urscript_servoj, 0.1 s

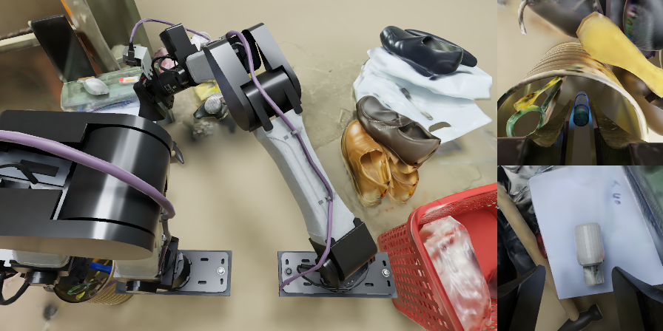R joints 35 148 109 -6 -57 -26, 394 292 184, -17 91 -38, 97 9 -22, 62. L joints 90 75 13 1 8 9, 20 357 140, 15 48 -87, 98 -21 5, 13. Camera -85 3 743, 49 2 -87, 1 -100 -1
servoj([0.6113, 2.5863, 1.9028, -0.0993, -1.0019, -0.4547]) # right
rq_move(74) # right
servoj([1.5708, 1.3059, 0.2280, 0.0149, 0.1465, 0.1562]) # left
rq_move(217) # left

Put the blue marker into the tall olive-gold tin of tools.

servoj([0.6191, 2.6139, 1.9388, -0.0547, -1.0303, -0.5634]) # right
servoj([1.5804, 1.3570, 0.2112, 0.0911, 0.1605, 0.1594]) # left
rq_move(255) # left
